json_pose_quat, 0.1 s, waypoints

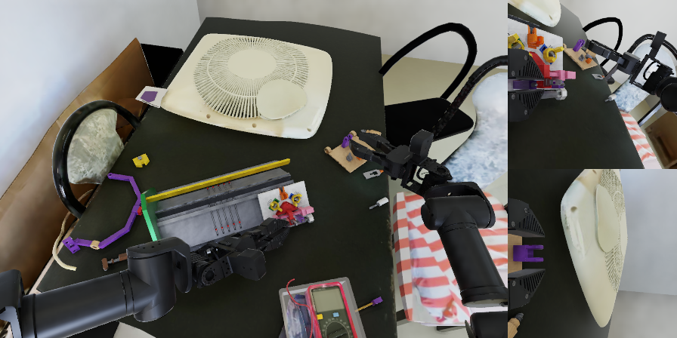R 684 -321 70, 84 47 -27, 49 -87 1, 41. L 430 -34 70, 50 -79 -36, -72 -14 -68, 11. Camera 142 78 750, 57 -8 -82, -13 -99 0
{"right": {"position": [0.684, -0.321, 0.070], "rotation": [0.148, -0.771, -0.203, -0.584], "gripper": 0.041}, "left": {"position": [0.430, -0.034, 0.070], "rotation": [0.051, 0.505, -0.653, 0.562], "gripper": 0.011}}

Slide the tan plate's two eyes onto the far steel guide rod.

{"right": {"rotation": [0.149, -0.771, -0.204, -0.584], "gripper": 0.043}, "left": {"position": [0.427, -0.020, 0.071], "rotation": [0.055, 0.509, -0.650, 0.561], "gripper": 0.000}}
